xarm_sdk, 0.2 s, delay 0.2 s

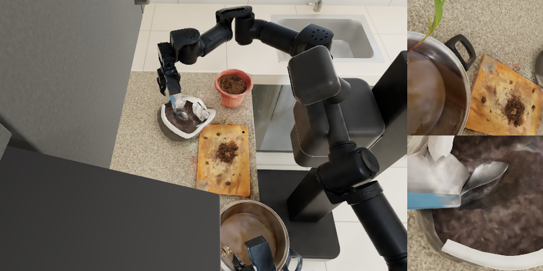R 546 -247 129, 2 -5 -100, 95 32 1, 44. L 273 432 245, 22 -61 -77, -94 -35 1, 41. Camera 383 551 1054, 1 -53 -85, -100 -2 0
right.set_servo_cartesian([546.0, -246.6, 129.3, 179.6, 2.9, 108.4])
right.set_gripper_position(354)
left.set_servo_cartesian([273.1, 432.3, 244.7, 179.4, -40.0, -69.2])
left.set_gripper_position(326)

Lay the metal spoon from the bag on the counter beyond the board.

right.set_servo_cartesian([545.7, -248.6, 111.8, 180.1, 3.2, 108.3])
right.set_gripper_position(0)
left.set_servo_cartesian([273.1, 432.2, 244.7, 179.5, -40.1, -69.3])
left.set_gripper_position(320)
